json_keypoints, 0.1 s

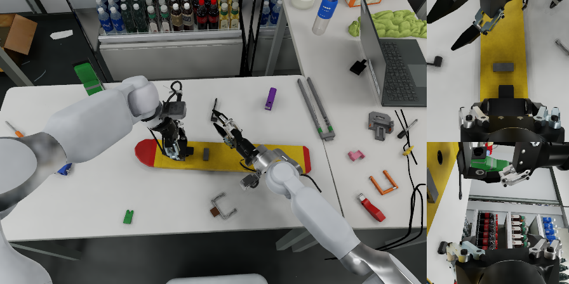R 664 21 124, 77 64 4, -9 4 100, 90. L 585 124 64, -2 -25 -97, -100 9 0, 76. Camera 168 37 896, 47 -1 -88, -3 -100 0
{"right": {"points": [572.4, -55.8, 119.0, 669.2, 18.8, 69.1, 659.8, 23.3, 178.4]}, "left": {"points": [587.2, 153.4, 180.7, 537.2, 128.1, 64.3, 632.8, 119.2, 64.7]}}

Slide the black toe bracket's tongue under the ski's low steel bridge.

{"right": {"points": [572.4, -55.8, 118.8, 669.2, 18.9, 69.1, 659.8, 23.1, 178.4]}, "left": {"points": [589.8, 145.8, 172.3, 547.4, 118.7, 56.1, 628.1, 111.6, 56.6]}}
